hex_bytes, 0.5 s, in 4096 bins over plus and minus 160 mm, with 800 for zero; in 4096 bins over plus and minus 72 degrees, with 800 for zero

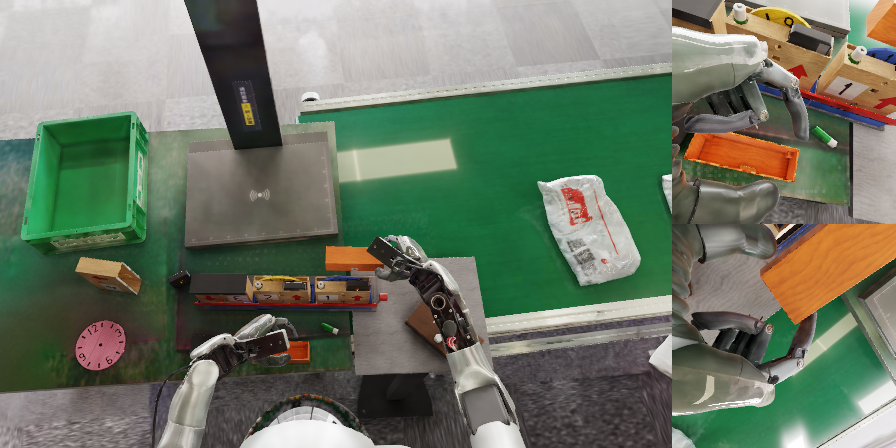R 102 1131 446, -71 71 -1, 1 2 100, 45, tips 23 107 121, 23 161 124, 2 108 56, -15 114 66, -36 110 60. L -118 1153 239, 74 60 -30, -32 -7 -94, 34, tips 21 -112 123, 23 -156 127, 2 -109 60, -15 -115 69, -37 -114 64. Camera 1300, -1 90 43, 100 1 0

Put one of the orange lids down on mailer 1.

8FA7E57BE7E97EE803FFF80080080080080080080080080080080080080080080080080080080080080098B800800800800800800800800800800800800800800800
